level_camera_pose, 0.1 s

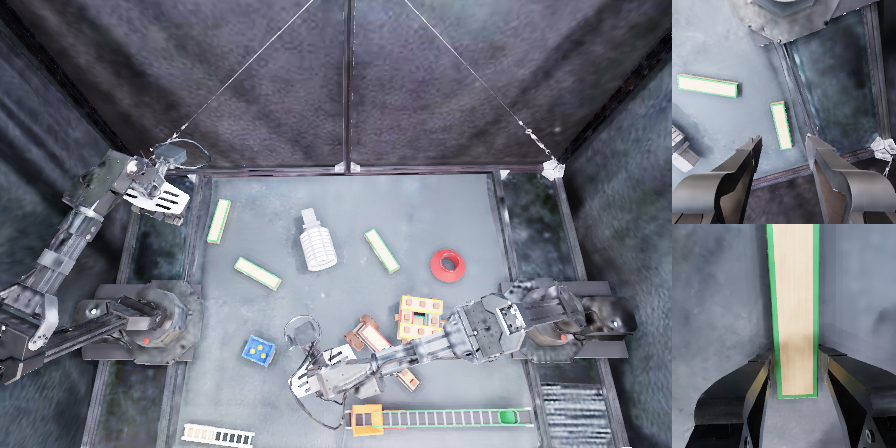R -56 1043 84, -13 97 22, 86 0 50, 31. L -382 822 373, 0 100 0, -94 0 34, 40. Camera 1056, -2 92 40, 100 2 0
R486761271487597522586500550031 L404706343500600500406500534040

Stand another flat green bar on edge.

R486761270487596523586500550056 L404706343500600500406500534056
